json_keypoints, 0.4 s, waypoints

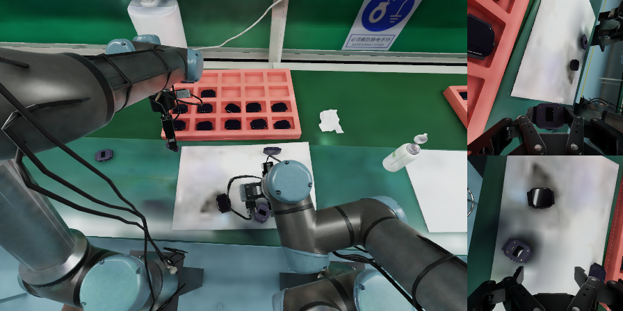R 265 -64 73, 26 0 -96, 94 20 26, 88. L 404 248 88, -67 -17 -72, -66 -31 68, 61. Camera 40 18 745, 45 4 -89, 5 -100 -2
{"right": {"points": [233.6, -64.5, 189.2, 214.6, -75.4, 59.5, 316.1, -53.5, 87.4]}, "left": {"points": [484.5, 268.9, 175.1, 377.4, 235.8, 116.1, 430.9, 260.9, 60.6]}}

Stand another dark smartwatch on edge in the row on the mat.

{"right": {"points": [212.9, -54.4, 168.0, 164.2, -35.3, 47.4, 264.3, -74.5, 48.7]}, "left": {"points": [530.4, 159.4, 164.9, 432.9, 120.0, 97.4, 453.8, 180.1, 68.2]}}
